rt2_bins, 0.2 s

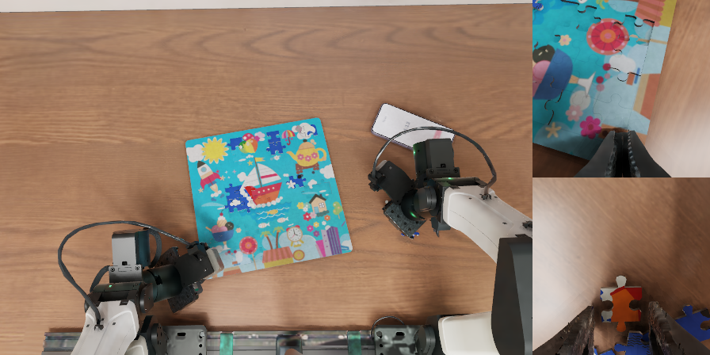R 260 -224 15, 17 9 -98, 68 -73 5, 36. L 138 157 20, 28 -60 -75, -90 -43 1, 0. Camera 27 30 890, 33 1 -95, 0 -100 -2

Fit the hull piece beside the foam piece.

0 129 128 129 128 127 128 159 128 128 128 128 128 128 255
